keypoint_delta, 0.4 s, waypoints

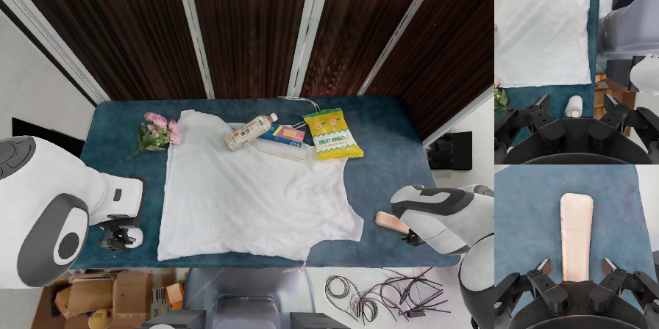R 524 860 156, 0 100 0, -34 0 -94, 85. L -281 566 118, 1 100 -1, 1 -1 -100, 85. Camera 878, -3 91 42, 100 3 0

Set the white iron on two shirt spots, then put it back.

R499447498501500505498500497
